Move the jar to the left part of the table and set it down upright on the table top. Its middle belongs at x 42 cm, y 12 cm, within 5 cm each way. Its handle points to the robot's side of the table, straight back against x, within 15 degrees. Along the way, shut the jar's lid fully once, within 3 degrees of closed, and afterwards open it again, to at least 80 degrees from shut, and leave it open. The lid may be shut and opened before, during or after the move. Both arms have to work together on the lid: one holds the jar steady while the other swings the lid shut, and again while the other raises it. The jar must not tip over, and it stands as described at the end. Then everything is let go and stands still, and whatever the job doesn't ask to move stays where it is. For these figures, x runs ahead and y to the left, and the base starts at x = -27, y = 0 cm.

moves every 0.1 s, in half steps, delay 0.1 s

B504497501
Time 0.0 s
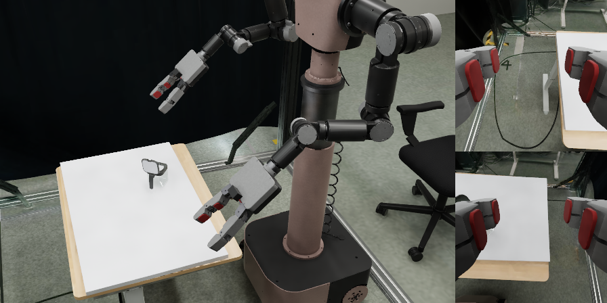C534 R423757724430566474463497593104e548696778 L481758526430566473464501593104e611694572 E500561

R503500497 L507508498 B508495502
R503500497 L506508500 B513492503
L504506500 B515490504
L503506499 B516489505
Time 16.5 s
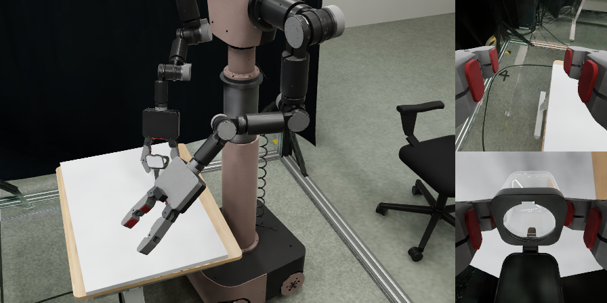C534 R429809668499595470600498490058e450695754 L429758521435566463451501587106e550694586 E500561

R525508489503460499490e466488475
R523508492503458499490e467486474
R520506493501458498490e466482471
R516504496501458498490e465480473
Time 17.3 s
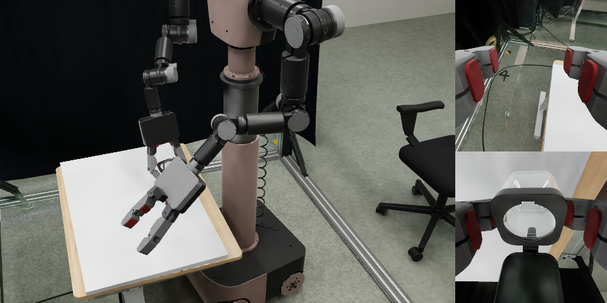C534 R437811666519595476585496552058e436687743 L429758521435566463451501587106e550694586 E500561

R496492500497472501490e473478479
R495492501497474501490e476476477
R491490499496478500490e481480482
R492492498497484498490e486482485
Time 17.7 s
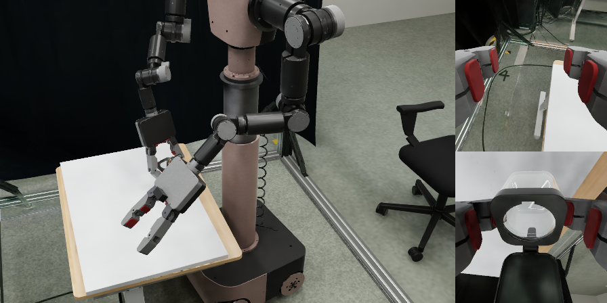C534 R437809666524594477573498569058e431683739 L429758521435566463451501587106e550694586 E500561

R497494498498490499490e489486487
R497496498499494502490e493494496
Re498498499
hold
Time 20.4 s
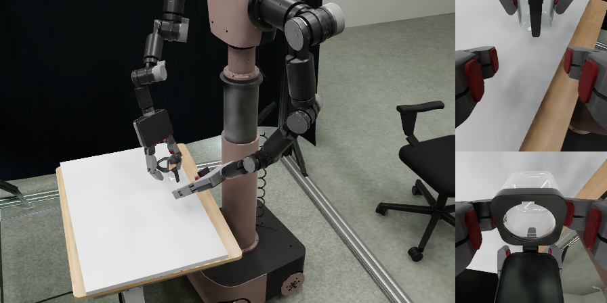C534 R436808665525594478569498572058e430681737 L457810645442564551568503574106e553696586 E500561

hold
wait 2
R502508501 L491502508501500503500
R500516500 L482504515
R500512500 L484502512
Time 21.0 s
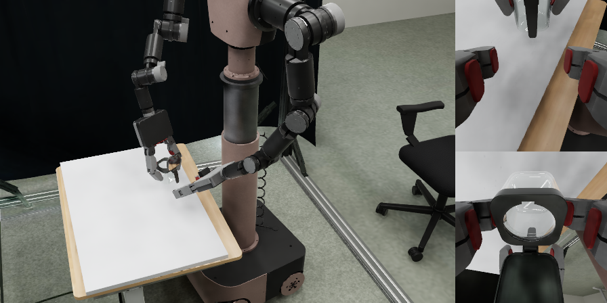C534 R436810666525594478569499572058e430679735 L456810647442563551568503573106e551696588 E500561

R501512498 L484502512503500502500
R500518500 L481504517504500505500
R500510500 L485502510
R503508499 L484502512502500501500
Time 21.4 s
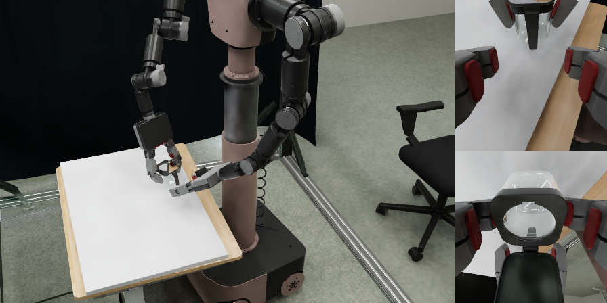C534 R436813666525594478569498572058e431676730 L453811650440561553568503573106e544696592 E500561

R502514501 L481502517503500502500
R500514500 L478502517504500505500e484516512
R498514499 L482508515e444498528
R500506500500500500518 L483508513503500502500
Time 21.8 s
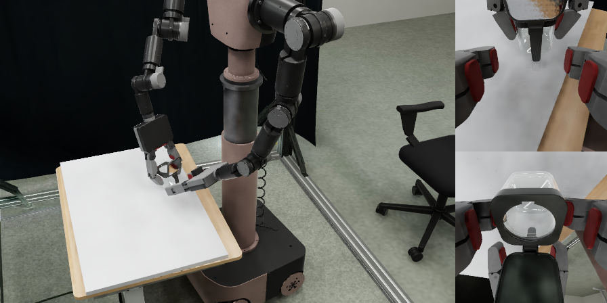C534 R435816666525594478569498572058e431676728 L450813652440559553568504573106e538696595 E500561

R502500501501500498518 L481498517500496500500
R500500500501500498518 L491500511
R500500500500500500507
R498500499500500500505
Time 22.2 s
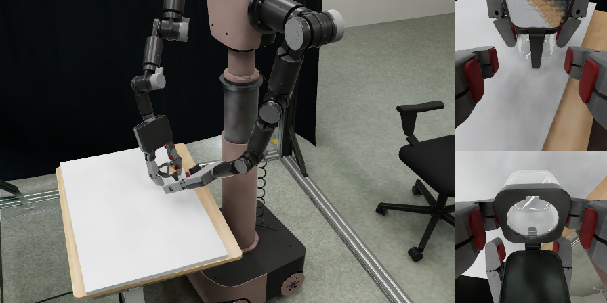C534 R436816666525594478569498572062e431676727 L446811655438558553567504574106e533694599 E500561

R500502500500500500507
hold
R500500500500500500508
hold
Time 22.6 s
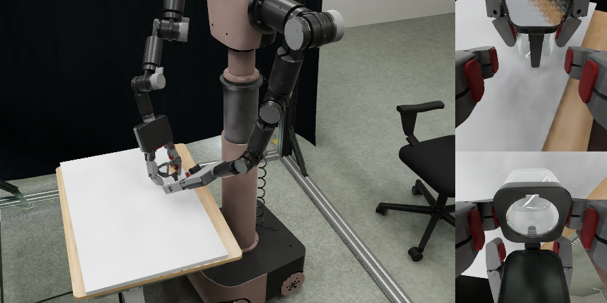C534 R436815666525594478569498572066e431676727 L446811655438558553567504574106e533694599 E500561

R500502500500500500506
R500502500500500500505
R500500500500500500505
R500498500501500498523 L496500507
R500500500501500498523 L495500504
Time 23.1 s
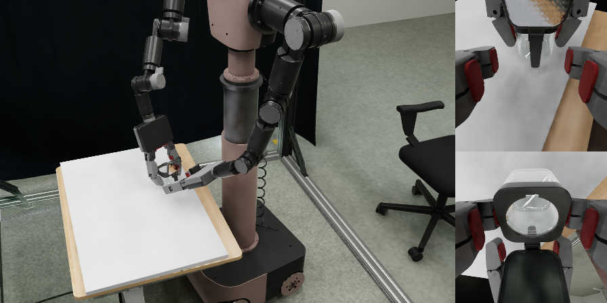C534 R436815666525594478569498572079e431676727 L446811655438559552567504574106e533694599 E500561

R498500499500500500505 L499500502
hold
hold
hold
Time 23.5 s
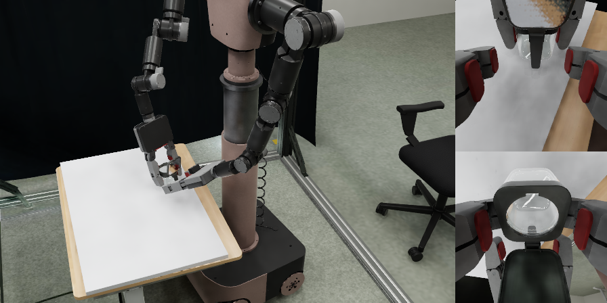C534 R436815666525594478569498572081e431676727 L445811655438559552567504574106e532694599 E500561

hold
hold
hold
hold
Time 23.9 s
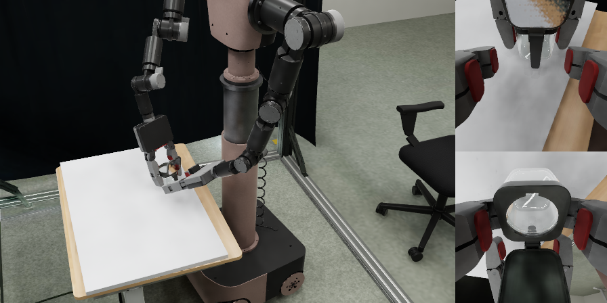C534 R436815666525594478570498572083e431676727 L445811655438559552567504574106e532694599 E500561

hold
hold
hold
hold
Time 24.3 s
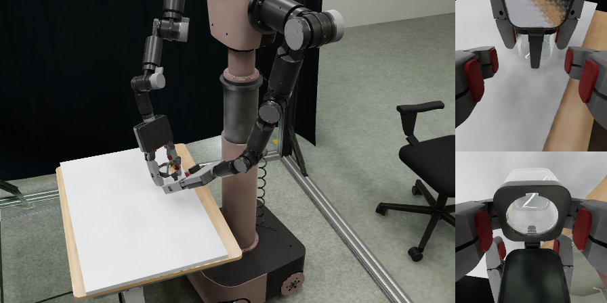C534 R436815666525594478570498572082e431676727 L445811655438559552567504574106e532694599 E500561

hold
hold
hold
hold
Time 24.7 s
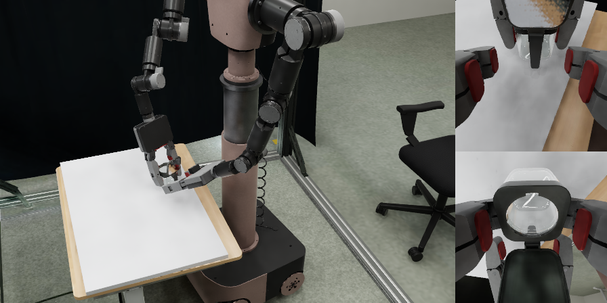C534 R436815666525594478570498572082e431676727 L445811655438559552567504574106e532694599 E500561

hold
R500500500500500500525
R500498500500500500526
R500488500500500500507
R500478500
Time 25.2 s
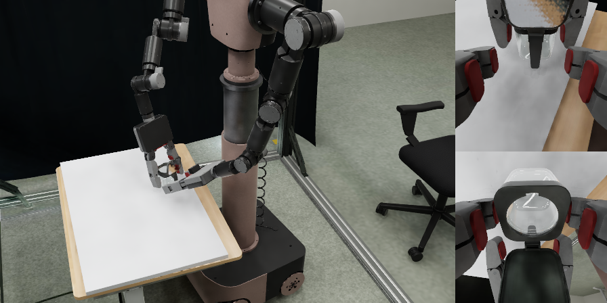C534 R436814666526594479569497572106e430678730 L445811655438559552567504574106e533695599 E500561

R498474499 L494502506502500504500
R497474501496500502500e496598602 L488504509504500505500
R504470509e502580575 L490510513504502505500
R501478505 L487506511506500506500
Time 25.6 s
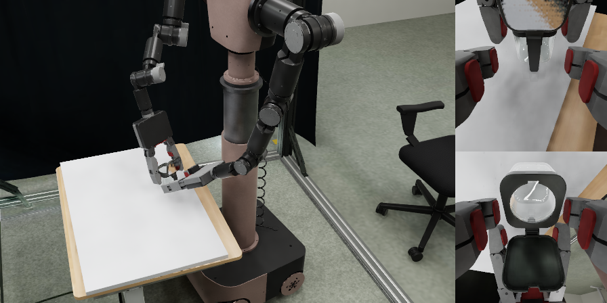C534 R436808665526594478568498573106e429688739 L444812657437555554567505574106e533698599 E500561

R501480498500498500500 L488506512506500506500
R502480497 L489508512504500505500
R501478494e512534503 L489508512504500505500
R503478495e516536500 L487506511506500506500
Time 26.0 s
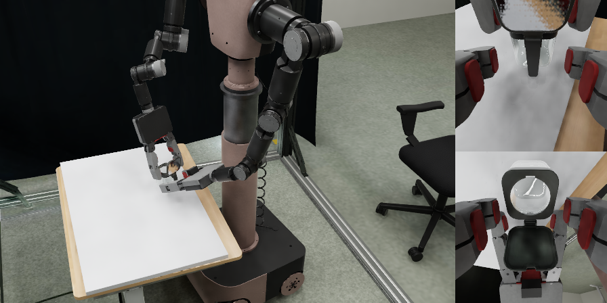C534 R435803666525594479568498573106e429696744 L441813659435551556567505574106e532704599 E500561

R508480491 L489508512504500505500
R507482492 L489506512504500505500
R505488496 L493504508
R504492493 L494506506503500502500
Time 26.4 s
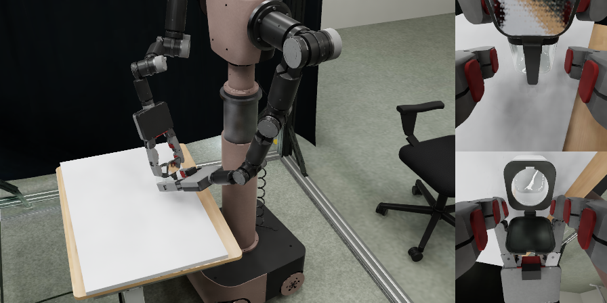C534 R438799664526594478568498573106e430702744 L439813662433547558567505574106e532709600 E500561

R506488494e513520489 L493504508
R506490494e516520488 L494506506502500504500
R509488492 L493502508e504522500
R507492492 L493506508503500502500
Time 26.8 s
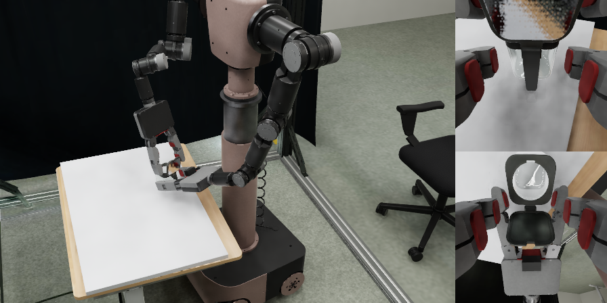C534 R439797663526594478568498573106e431705742 L437813663432544558567504574106e532712600 E500561

R507490495 L493502508
R506494494 L495506504502500504500
R505494496 L495502504
R505496496 L497506505e494508506
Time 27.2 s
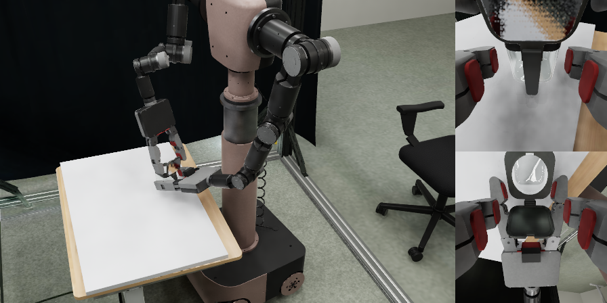C534 R440795662526594478568498573106e432707741 L436814664431541559567504574106e532715600 E500561

R505494496 L495502504502500501500
R505494496 L495502504
R503496495 L498506503502500501500
R502496497 L496502502
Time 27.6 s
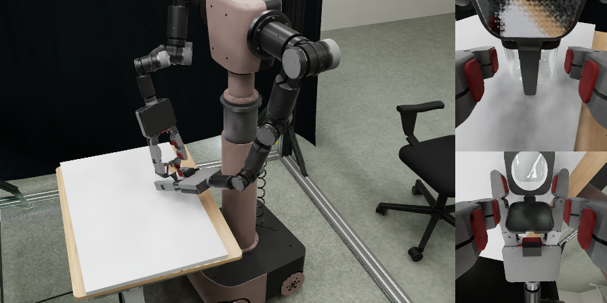C534 R441793661526594478568498573106e432709740 L436814666431540560567504574106e531717600 E500561

R502498497 L496502502502500501500
R504498498
R503498499 L499502502502500504500
R501498498e505508491 L496504502
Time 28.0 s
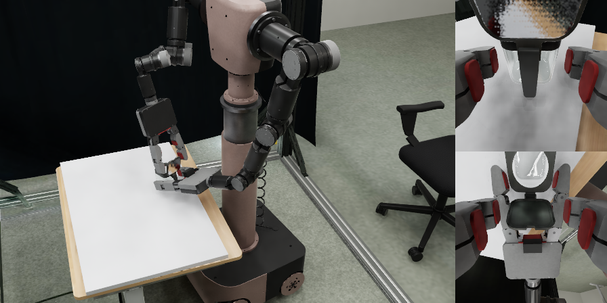C534 R442793661526594478568498573106e432709739 L435814666430538560566504575106e531718601 E500561

R500500496 L498506503
R504496498 L498498503
R503496499 L497498501
R504496498 L496498502
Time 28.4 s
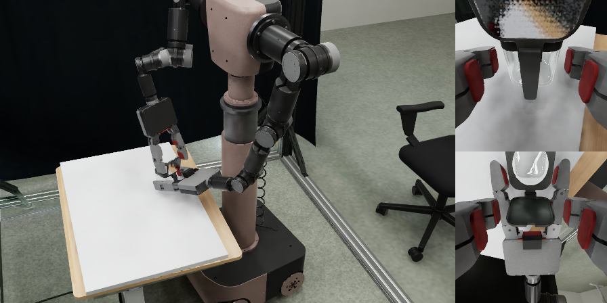C534 R442792660526594478568498573106e433711738 L434815667430538560566504575106e531719601 E500561

R504498498 L498500503502500504500
R501498498 L498500503
R502500497 L499502502
R501498498 L497498501
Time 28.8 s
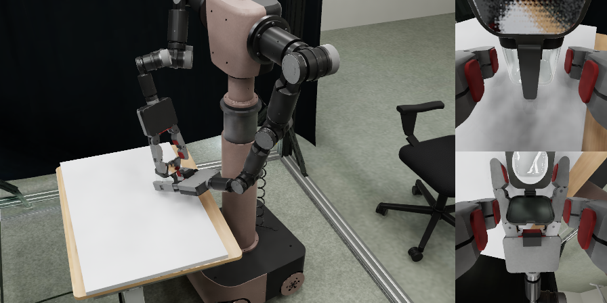C534 R443792659526594478568498573106e433712738 L434815667430538560566504575106e531721601 E500561

hold
hold
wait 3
L497500501500500500460
L495500501500500500460
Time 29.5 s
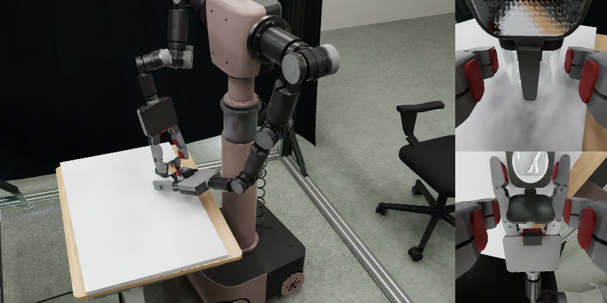C534 R443791659526594478568498573106e433711737 L434815667430538560566504575075e530721601 E500561

L494500503500500500460
L494500503500500500460
L496500502502500501460
L499500502502500501460
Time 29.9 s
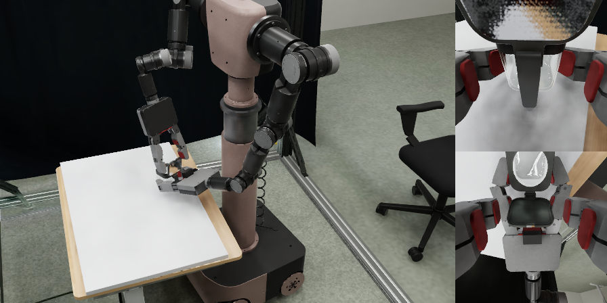C534 R443791659526594478568498573106e433712737 L433815668430538560566504575057e530721601 E500561

L496502502500500500460
L496500502
L496500502
hold
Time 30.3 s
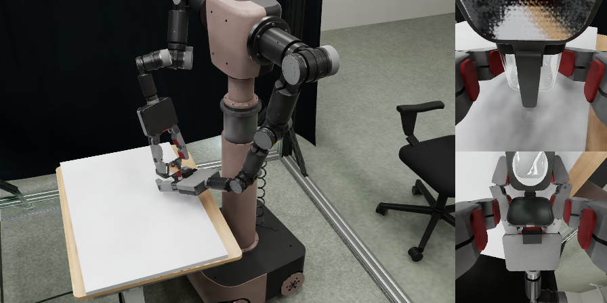C534 R443792659526594478568498573106e433712737 L433815668430538560566504575057e530721601 E500561

L496500502
L495502504
L495500504
L495500504
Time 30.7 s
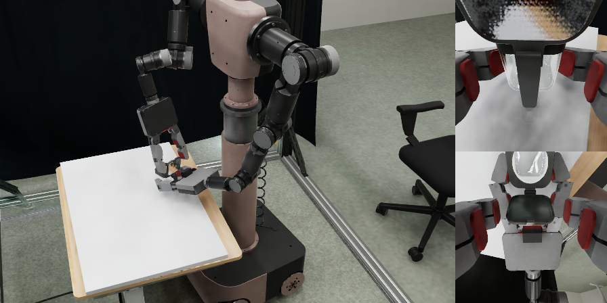C534 R443791659526594478568498573106e433712737 L432815669430538560566504575057e529721602 E500561

hold
hold
L496502502
L495502504
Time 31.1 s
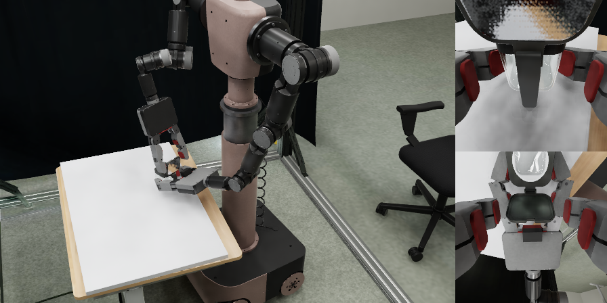C534 R443791659526594478568498573106e433712737 L432815669430538560566504575058e529721602 E500561

hold
hold
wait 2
R501500498500498500492
R500500496500500500492
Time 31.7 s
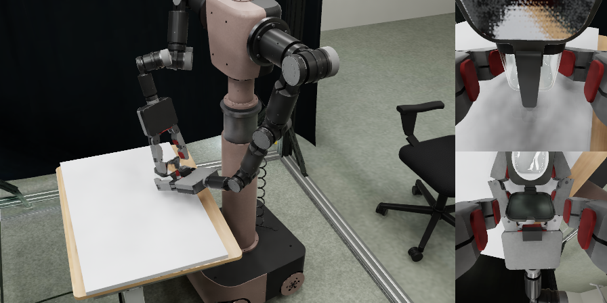C534 R443791659526594478568498573097e433713737 L431815669430537560566504575058e529721602 E500561

R499502495499502502489
R499502497499500502490
R500502500502500501491
R500502500502500501493
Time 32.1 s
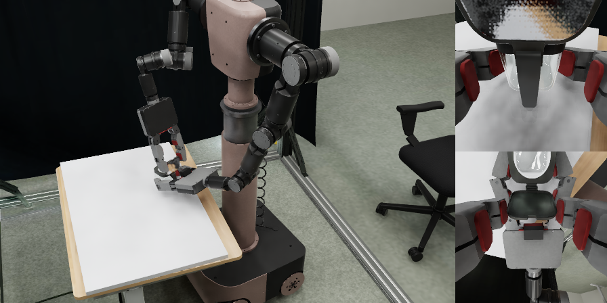C534 R443791659525594478568499573079e433713737 L431815669430537560566504575058e529721602 E500561

R501502498500500500507
hold
R495500504
R492498507
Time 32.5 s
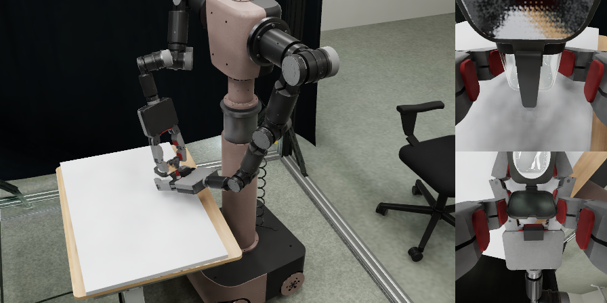C534 R443792659525594478568499573074e433713737 L431815670430537560566504575058e529721602 E500561

R486500513500498500506
R481502517
R479506516
R479508516
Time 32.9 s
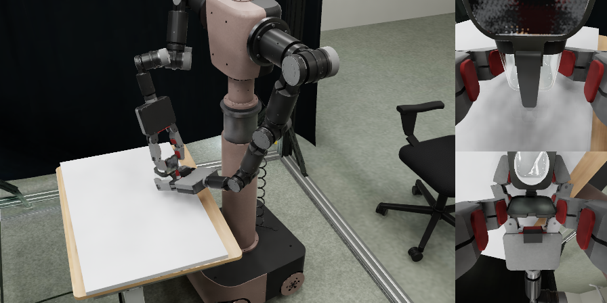C534 R440791661526594478568499574074e431713739 L431815670430538560566504575058e529721602 E500561

R481510517
R481514517
R482516515
R485516514
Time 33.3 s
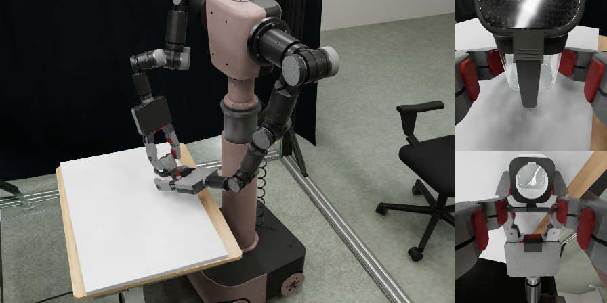C534 R435794665525594478568499574074e429713741 L431815669430538560566504575058e529721602 E500561

R491510508
R493512505
R492516507
R493514508
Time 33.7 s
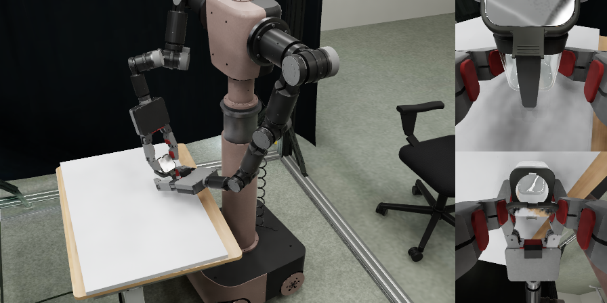C534 R433796666525594478568499574074e429714743 L431815669429538560566503575058e529721602 E500561

R494514506
R494516506
R495514504
R496512502
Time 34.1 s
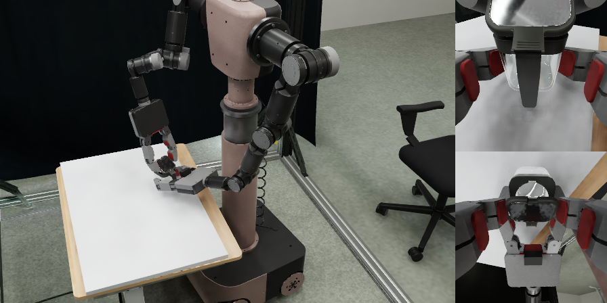C534 R432799668525594478568499574074e428715745 L431815669429538560566504575058e529721602 E500561

R496512502
R499510502
R499510502
R497510501
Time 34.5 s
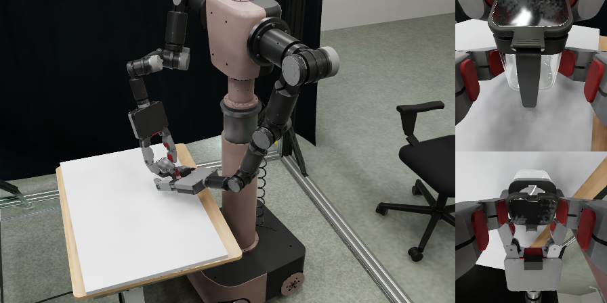C534 R432801668525594478568499574074e428715745 L431815669429538560566504575058e529721602 E500561

R499508502
R499508502
R497506501
R500506500
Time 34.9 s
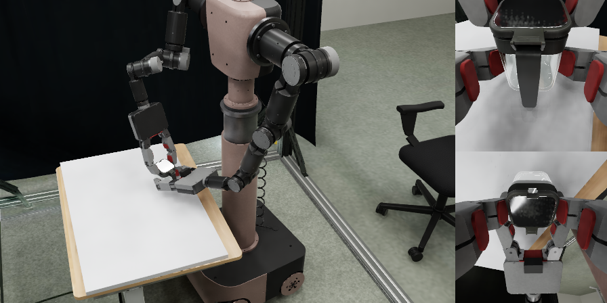C534 R431802668525594478568499574074e429715746 L431815669429538560566504575058e529721602 E500561

R500506500
R500506500
R500506500
R500506500
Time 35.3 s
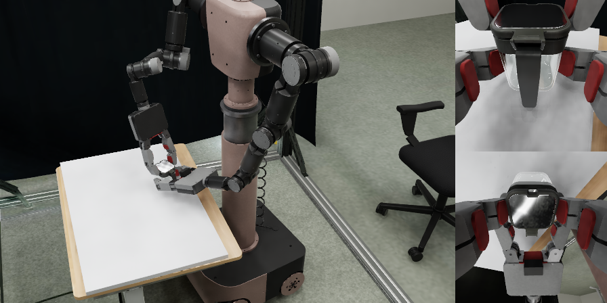C534 R431803668525594478568499573074e429715746 L431815669429538560566504575058e529721602 E500561

R500506500
R500506500
R500506500
R500506500
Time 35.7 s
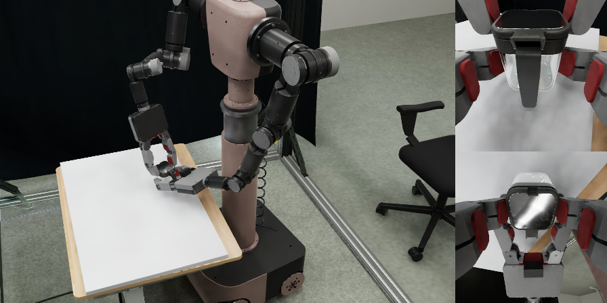C534 R431804668525594478568499574074e429715746 L431815669429538560566504575058e529721602 E500561

R500506500
R498506499
R500506500
hold
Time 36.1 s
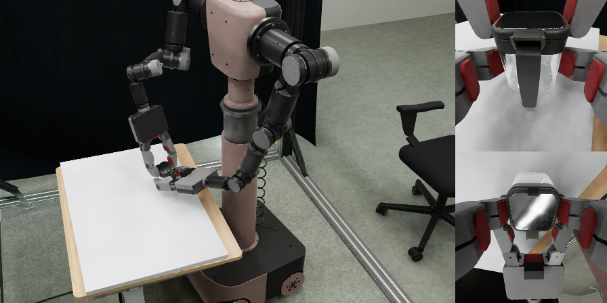C534 R431805668525594478568499573074e429715746 L431815669429538560566504575058e529721602 E500561

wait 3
R499496502500502500500
R498490503
R500484500
R500478496
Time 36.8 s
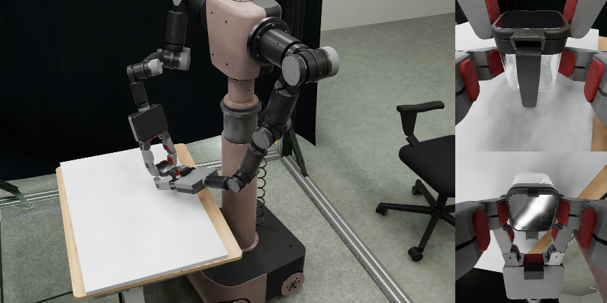C534 R431804669525594478568499573074e429715746 L431814670429537561566504575058e529721602 E500561

R503476495
R506476494
R508476491
R509478489
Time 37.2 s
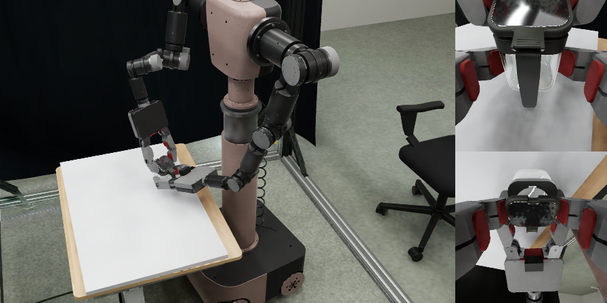C534 R432799668525594479569498573074e429715745 L430814670429536561566504575058e529721602 E500561

R511480488
R513482489
R514484487
R516484484
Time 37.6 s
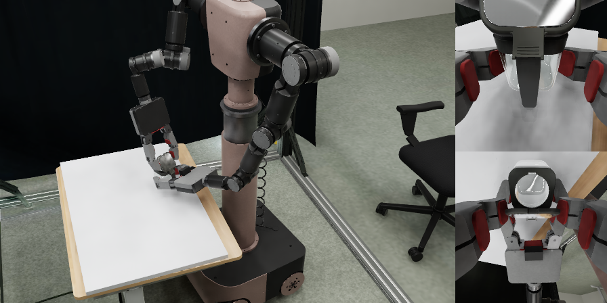C534 R434795666525594479569498573074e429714742 L430814670429536561566504575058e529721602 E500561

R517486482
R517488482
R519492483
R519494483
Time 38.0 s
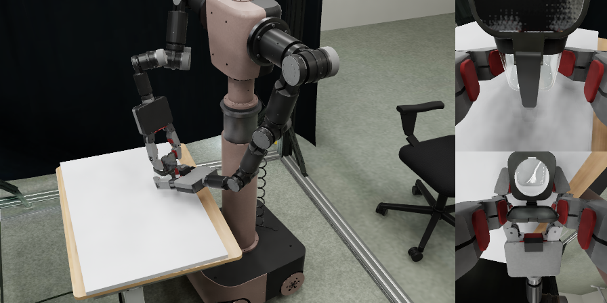C534 R438792663525595479569498573074e431713739 L430814670429536561566504575058e529721602 E500561

R519496483
R520498482
R517502487
R513502489
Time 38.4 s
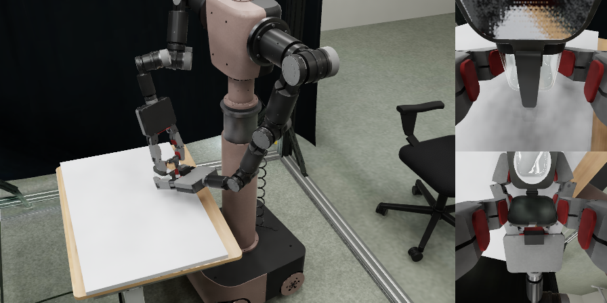C534 R441792659524595479569499573074e432712737 L430814670429537560566504575058e529721602 E500561

R507500492499502497536
R502500497499502497536
R500500500500500500510
hold
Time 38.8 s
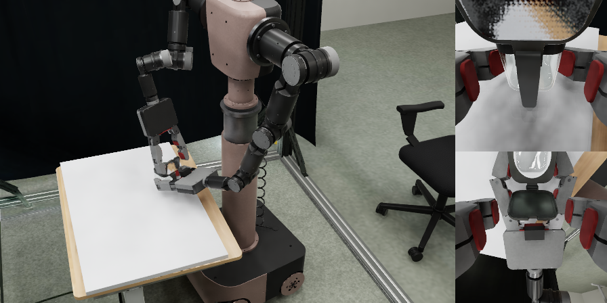C534 R443792658525594478569498573106e433712736 L431815669430538560566504575058e529721602 E500561

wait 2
R495494504
R492484507
R492480507
R492482507
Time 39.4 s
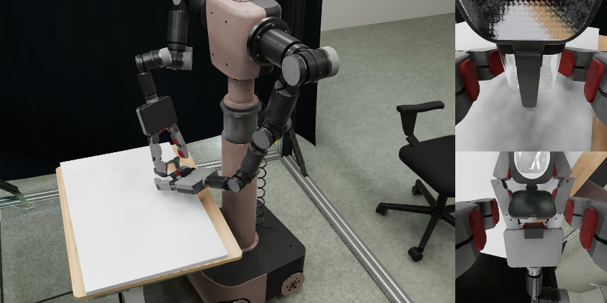C534 R442789659526594478568498573106e432712736 L431815669430538560566504575058e529721602 E500561

R494490503
R495492504
R494488506
R494488503
